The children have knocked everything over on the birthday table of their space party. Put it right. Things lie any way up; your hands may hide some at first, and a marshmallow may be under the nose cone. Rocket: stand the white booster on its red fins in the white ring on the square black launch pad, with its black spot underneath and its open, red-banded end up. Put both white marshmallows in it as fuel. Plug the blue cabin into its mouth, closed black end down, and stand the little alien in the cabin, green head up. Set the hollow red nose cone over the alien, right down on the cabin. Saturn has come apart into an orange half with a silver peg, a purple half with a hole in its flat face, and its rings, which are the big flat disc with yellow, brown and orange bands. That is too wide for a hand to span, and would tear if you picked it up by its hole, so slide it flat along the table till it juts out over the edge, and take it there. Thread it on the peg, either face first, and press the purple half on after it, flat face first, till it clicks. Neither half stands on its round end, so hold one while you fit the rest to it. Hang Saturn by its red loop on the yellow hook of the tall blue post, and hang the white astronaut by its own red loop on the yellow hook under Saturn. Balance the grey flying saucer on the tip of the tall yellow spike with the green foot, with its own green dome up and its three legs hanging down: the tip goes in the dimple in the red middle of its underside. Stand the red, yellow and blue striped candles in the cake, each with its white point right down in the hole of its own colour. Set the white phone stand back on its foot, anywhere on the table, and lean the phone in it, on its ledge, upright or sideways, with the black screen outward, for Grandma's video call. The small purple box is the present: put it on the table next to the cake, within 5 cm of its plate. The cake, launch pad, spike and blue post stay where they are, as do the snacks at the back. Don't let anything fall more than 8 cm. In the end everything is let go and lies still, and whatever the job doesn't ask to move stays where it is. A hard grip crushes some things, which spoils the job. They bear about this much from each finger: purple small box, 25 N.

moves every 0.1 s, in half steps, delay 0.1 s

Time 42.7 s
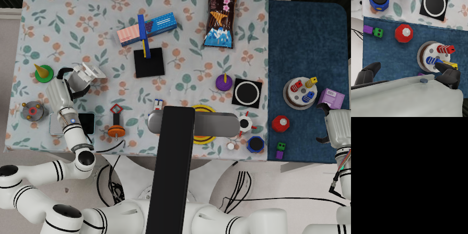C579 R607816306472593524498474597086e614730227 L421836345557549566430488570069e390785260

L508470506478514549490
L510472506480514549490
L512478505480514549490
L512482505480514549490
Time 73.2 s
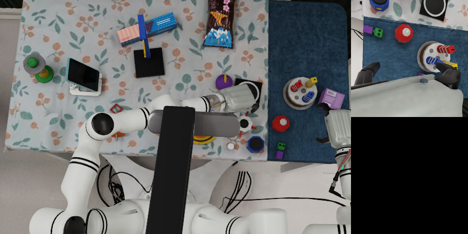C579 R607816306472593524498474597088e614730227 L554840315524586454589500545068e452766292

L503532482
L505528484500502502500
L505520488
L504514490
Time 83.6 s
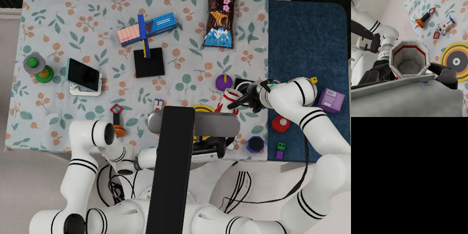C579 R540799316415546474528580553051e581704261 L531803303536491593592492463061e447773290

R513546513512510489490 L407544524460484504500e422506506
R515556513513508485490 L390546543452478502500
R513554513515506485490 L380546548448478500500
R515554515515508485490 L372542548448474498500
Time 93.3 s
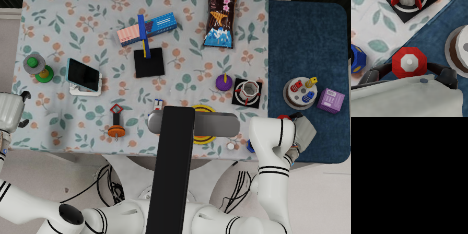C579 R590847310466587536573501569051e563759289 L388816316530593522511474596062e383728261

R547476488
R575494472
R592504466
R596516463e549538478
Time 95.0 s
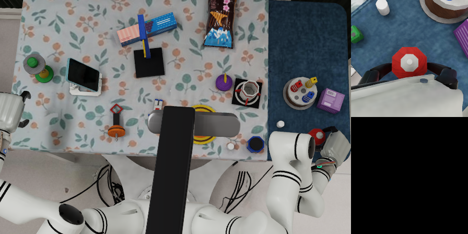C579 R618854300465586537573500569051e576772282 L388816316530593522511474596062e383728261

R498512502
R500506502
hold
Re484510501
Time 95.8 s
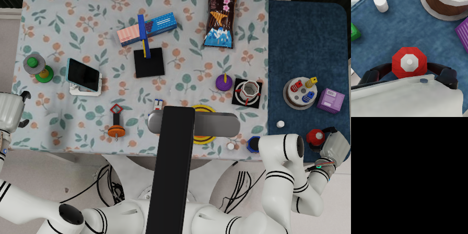C579 R619856300466587536572500569051e570776282 L388816316530593522511474596062e383728261

hold
R500500500500500500536
R500500500500500500536
R504488496500500500528
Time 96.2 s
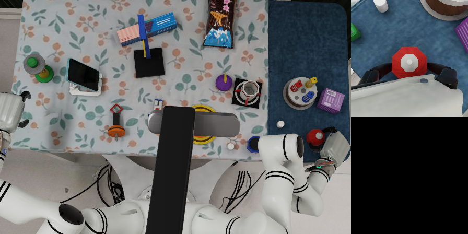C579 R619856300466587536573500569061e570776282 L388816316530593522511474596062e383728261

R510476492500500500507e484508501
R513458487500502496500e476504505
R511452483496500490500
R496450494491502478500
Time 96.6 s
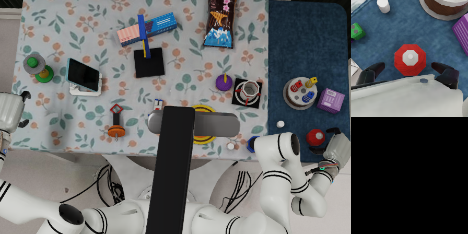C579 R620851297467587536573500568074e566776283 L388816316530593522511474596062e383728261

R482452507487504469500
R461462520480506463500
R451470520474510459500
R441472523472510467500
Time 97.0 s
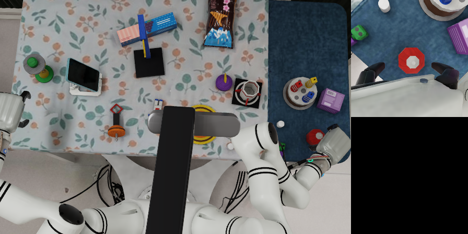C579 R616843299490597524574491567074e549767287 L388816316530593522511474596063e383728261

R439474517473510475500e385404485
R439474515473510485500e417400478
R437476519476512493500
R439480517476510501500
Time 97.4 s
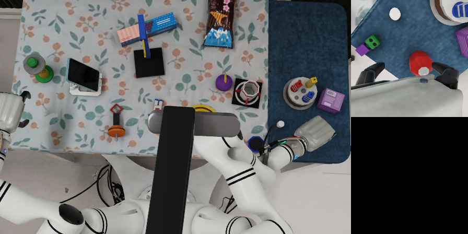C579 R604838302510600500575493566074e526749284 L388816316530593522511474596063e383728261

R437484517478508509500
R438484511477506517460
R436484511479504523460
R438486511479500529482
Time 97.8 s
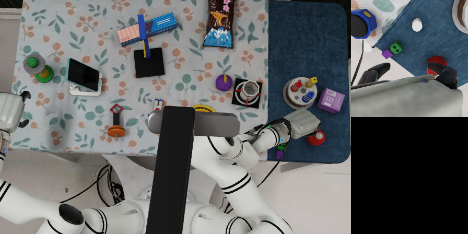C579 R592835303505598478576511564048e521733279 L388816316530593522511474596063e383728261

R438488509480498535505
R442490507480494539500
R442494503482492543500
R444496503482484545500
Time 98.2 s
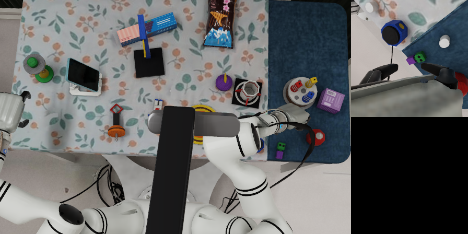C579 R581833304486590460566539564036e534717277 L388816316530593522511474596063e383728261

R448496502484480545500
R454498502490476543500
R456498500492474540500
R460502498494466538500
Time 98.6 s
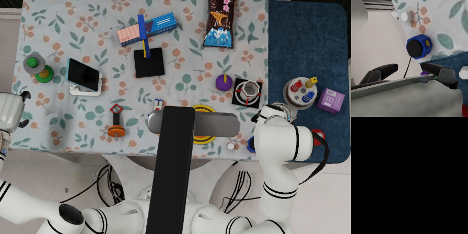C579 R571833303471577444537563568036e558709275 L388816316530593522511474596063e383728261

R460502502500466538500
R464504498506462534500
R466506498509460532500
R468510494517458527500
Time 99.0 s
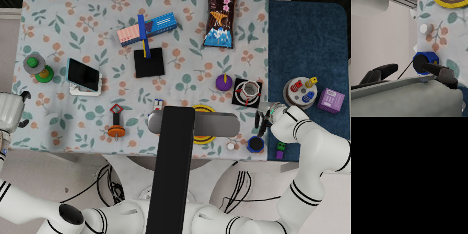C579 R564834301474570434499568573036e580712270 L388816316530593522511474596063e383728261

R468510494523462527500
R467512488529458523500
R469514487535464522500
R471518483541464518500
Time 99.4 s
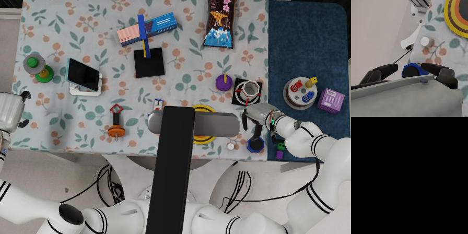C579 R557836300481578441464551578036e593718265 L388816316530593522511474596063e383728261

R473520481541472518500
R471518483543476518500
R471520481547476516500
R471526481541482514500
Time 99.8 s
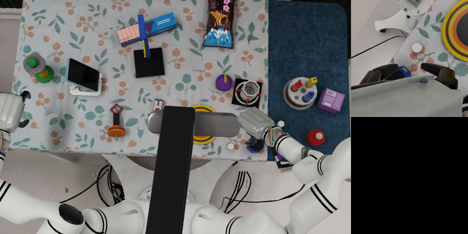C579 R552840297485592464441521578036e599728264 L388816316530593522511474596063e383728261

R475532481533486512500
R483532487518492507500
R489528488508496504500
R496514496
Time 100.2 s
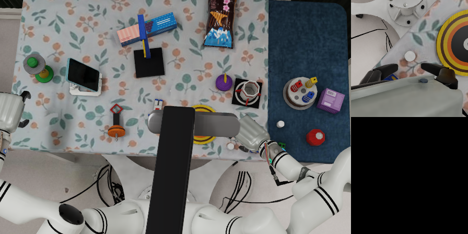C579 R548846295481596481434501575036e605743262 L388816316530593522511474596063e383728261

R498506498
hold
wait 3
R500514496
R498524494
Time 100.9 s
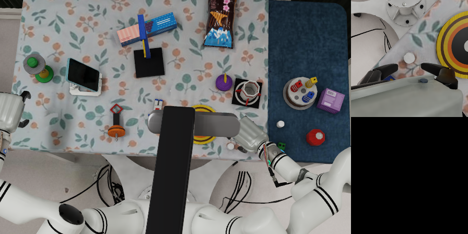C579 R548848294481597482433500574036e606746262 L388816316530593522511474596063e383728261

R494530494
R494528496
R496524496
R498516498
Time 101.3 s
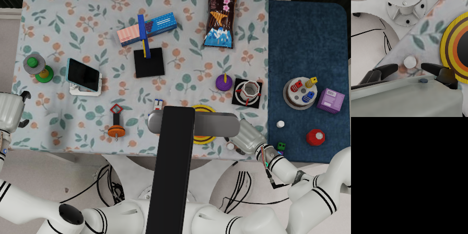C579 R547853293481597482433501574036e606752262 L388816316530593522511474596063e383728261

R498512498
R496512498
R496514498
R496512498
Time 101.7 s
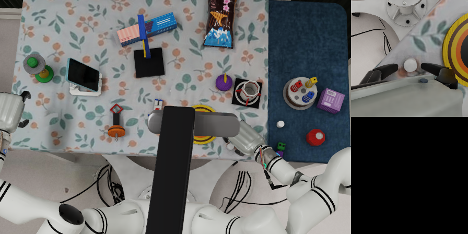C579 R546856293481597482433501574036e605755262 L388816316530593522511474596063e383728261

R498510498
R498508498
R500504500500500500477
R500500500500500500477
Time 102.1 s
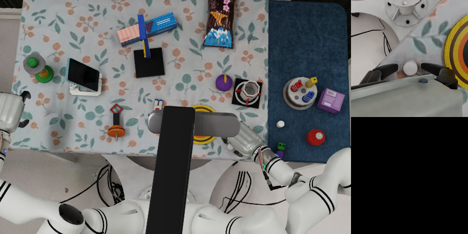C579 R546858292481597482433501574032e605757262 L388816316530593522511474596063e383728261

R500500502500500500490
hold
hold
hold
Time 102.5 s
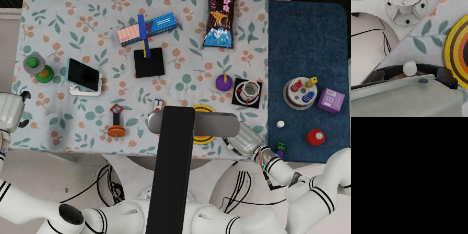C579 R546858292481597482433501574015e605756262 L388816316530593522511474596063e383728261

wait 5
R500484502
R502468504
R509450522
R514440533
R523432559
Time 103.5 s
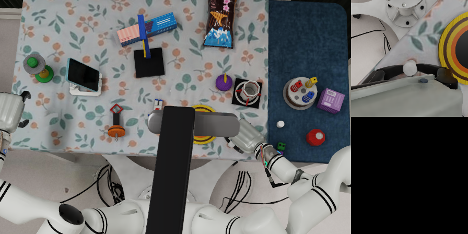C579 R547851295480596481433501575015e605749263 L388816316530593522511474596063e383728261

R529430573
R538432592504498496500
R541438600504496496500
R543450608504496496500
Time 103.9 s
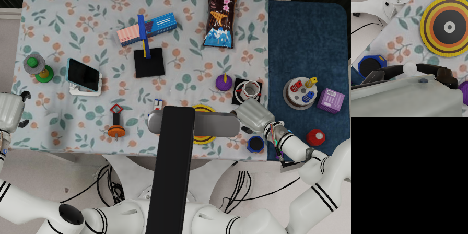C579 R552837310479596481434500575015e601735266 L388816316530593522511474596063e383728261

R545462610504496494500
R543484598504496494500
R536500586504496496500
R525516559
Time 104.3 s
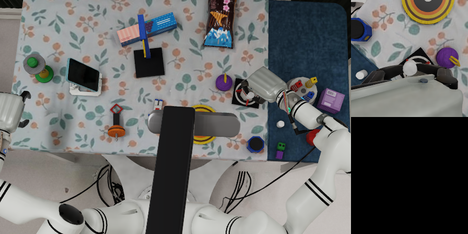C579 R560830331479596482434500575015e595733271 L388816316530593522511474596063e383728261

R516522543
R507524520
R504520506
R502514496
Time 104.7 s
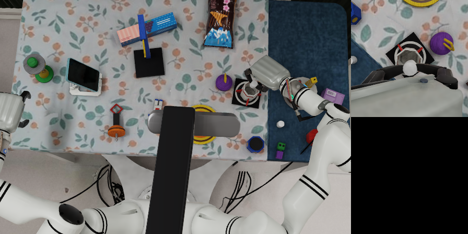C579 R562833340481597483433500574015e593739275 L388816316530593522511474596063e383728261

R502506496
R502502496
R502502498
R502502498
R504502498
R502502498
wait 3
R500506498
R500512498
